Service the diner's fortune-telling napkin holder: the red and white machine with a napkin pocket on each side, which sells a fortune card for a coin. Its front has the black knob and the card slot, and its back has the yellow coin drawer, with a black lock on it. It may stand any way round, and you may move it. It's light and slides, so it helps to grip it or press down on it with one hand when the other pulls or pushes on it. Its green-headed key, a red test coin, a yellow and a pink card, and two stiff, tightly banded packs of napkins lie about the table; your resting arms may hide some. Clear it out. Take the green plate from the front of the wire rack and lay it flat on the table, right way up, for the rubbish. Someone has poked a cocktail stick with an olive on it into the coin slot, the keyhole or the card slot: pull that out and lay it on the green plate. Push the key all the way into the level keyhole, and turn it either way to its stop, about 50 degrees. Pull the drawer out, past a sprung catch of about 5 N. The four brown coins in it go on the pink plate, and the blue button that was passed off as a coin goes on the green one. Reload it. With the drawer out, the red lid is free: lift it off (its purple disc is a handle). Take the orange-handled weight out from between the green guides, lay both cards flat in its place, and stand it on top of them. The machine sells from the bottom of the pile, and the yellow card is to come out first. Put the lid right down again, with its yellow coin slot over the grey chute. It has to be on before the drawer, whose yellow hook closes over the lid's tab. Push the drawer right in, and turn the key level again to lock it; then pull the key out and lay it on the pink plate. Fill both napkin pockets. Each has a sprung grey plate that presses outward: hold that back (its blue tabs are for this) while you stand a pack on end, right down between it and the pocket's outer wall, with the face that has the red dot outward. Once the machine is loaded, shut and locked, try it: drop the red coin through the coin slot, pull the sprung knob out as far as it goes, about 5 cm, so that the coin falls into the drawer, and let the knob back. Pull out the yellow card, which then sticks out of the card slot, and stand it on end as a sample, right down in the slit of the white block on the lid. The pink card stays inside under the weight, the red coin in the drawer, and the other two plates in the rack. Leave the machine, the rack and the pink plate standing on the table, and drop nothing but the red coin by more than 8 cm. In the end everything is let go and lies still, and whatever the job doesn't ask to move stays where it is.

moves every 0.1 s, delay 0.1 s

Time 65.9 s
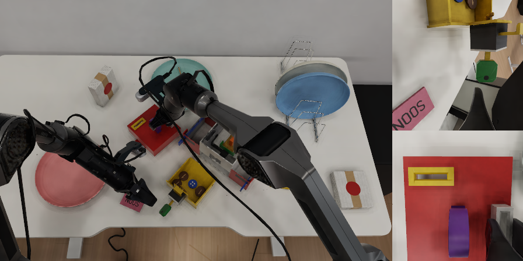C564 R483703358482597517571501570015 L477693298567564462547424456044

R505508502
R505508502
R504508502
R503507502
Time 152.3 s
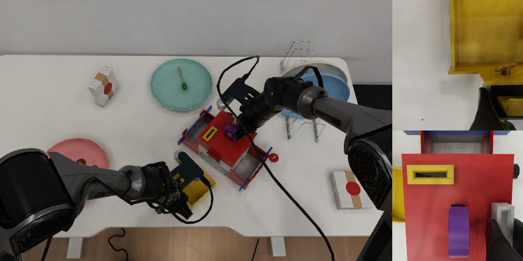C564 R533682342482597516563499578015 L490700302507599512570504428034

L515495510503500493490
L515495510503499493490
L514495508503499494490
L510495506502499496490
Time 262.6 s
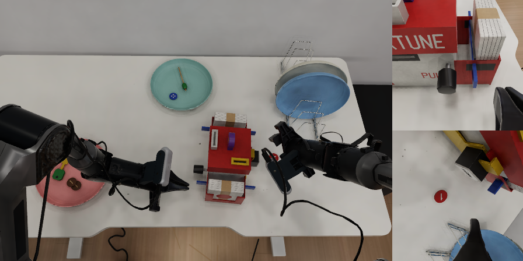C564 R557680327478583551448445566047 L500694306585552494493501400003

R513497498497511523500
R512497496497511523500
R511496494496511523500
R508498494496511523500
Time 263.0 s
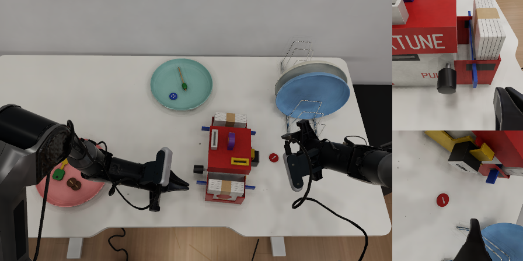C564 R563680327465577553475438574047 L500694306585552494493501400003

R507499495495512522500
R504503495493512521500
R504505497492512521500
R502510498491513520500
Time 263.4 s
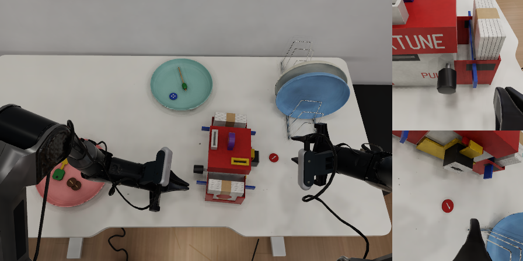C564 R566681326457573553496440580047 L500694306585552494493501400003

R502513500490513520500
R502515503490513519500
R503516506490515518500
R503516508490515518500
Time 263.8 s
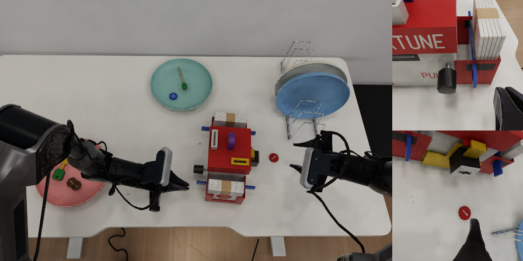C564 R567688323450571549521455587047 L500694306585552494493501400003

R504516509490515518500
R504516509489515518500
R504516509489516518500
R503509508494511512500
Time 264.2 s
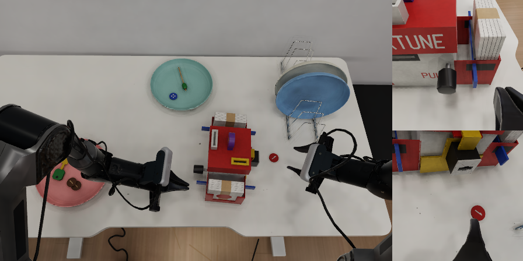C564 R568695324445569547541474587047 L500694306585552494493501400003

R503508507495510511500
R503508508495510511500
R503508508494511512500
R502504508497508509500
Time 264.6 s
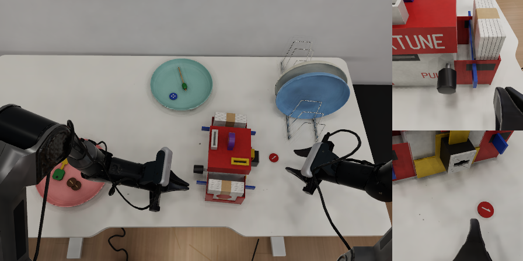C564 R568698324443568546550484585047 L500694306585552494493501400003

R502502508498507507500
R502503508498506507500
R502504507497507508500
R502504507497507508500
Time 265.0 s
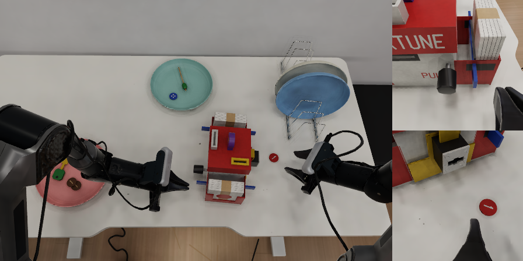C564 R569701325441566546557493582047 L500694306585552494493501400003

R502504507497507508500
R502501507498506506500
R501499507500504504500
R501497506501502503500
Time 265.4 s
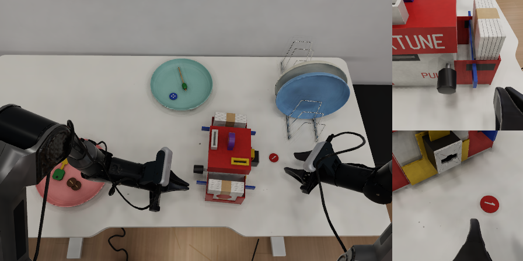C564 R569703325440566546561500579047 L500694306585552494493501400003

R501497506502502502500
R501496506502502502500
R500496506502502502500
R500497505
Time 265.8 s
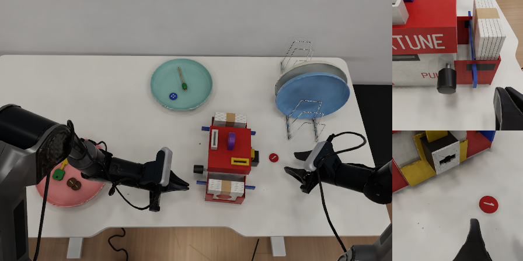C564 R569703326440565547562500579047 L500694306585552494493501400003

R500498503
hold
hold
hold
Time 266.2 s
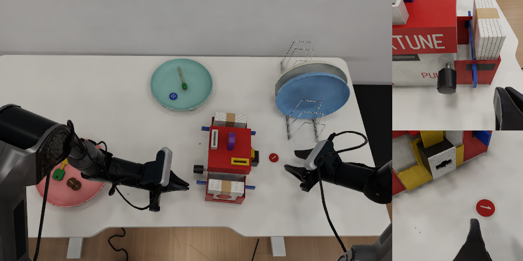C564 R569702327440564548563500578047 L500694306585552494493501400003

hold
R493512506
R486524512
R484525513
R481523514
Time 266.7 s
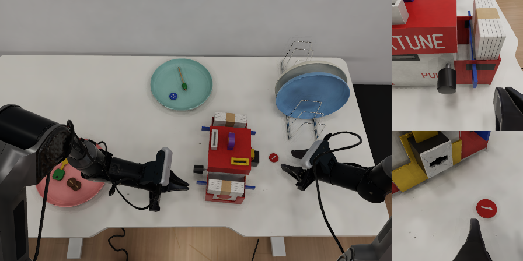C564 R567707329440564549564502577047 L500694306585552494493501400003

R480520515
R483516513
R486512511
R491506506
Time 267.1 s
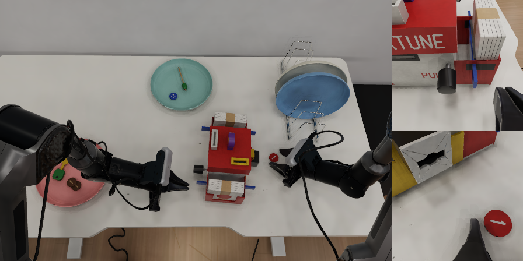C564 R562713333440564549564501577047 L500694306585552494493501400003

R496505501
R498505498
R499505498
R499505498499498498474
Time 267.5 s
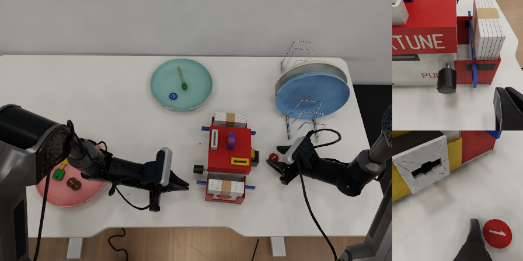C564 R560714335440562550564500577047 L500694306585552494493501400003

R499505497499498498474
R499505497499498498487
R500505497498499498495
R501505497498499498495
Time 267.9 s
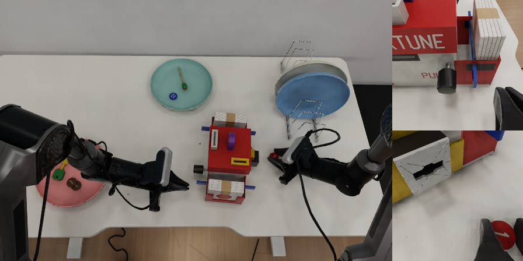C564 R560714335439562550564500577027 L500694306585552494493501400003

R501505497498499499495
R501492498499499499505
R502479498
R501468498
R499458499
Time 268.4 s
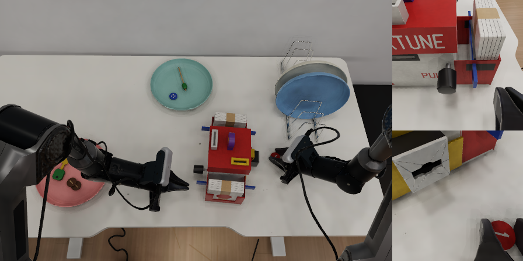C564 R561711335441565548563499578027 L500694306585552494493501400003

R497466499
R497478499
R498488498
R498490499
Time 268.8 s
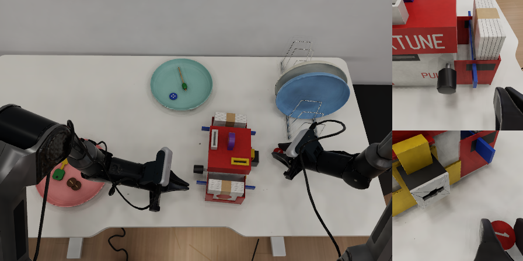C564 R561705335441565548563499578027 L500694306585552494493501400003

R498490499
R498490499
R498491500
R499493501
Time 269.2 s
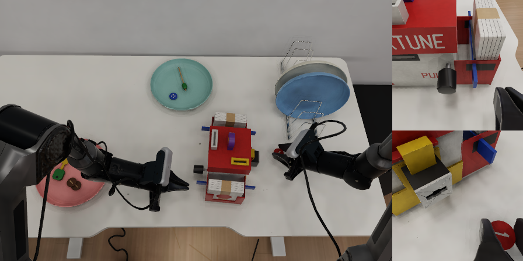C564 R561704334441565548562499578027 L500694306585552494493501400003

R499495502
R499497501
hold
hold
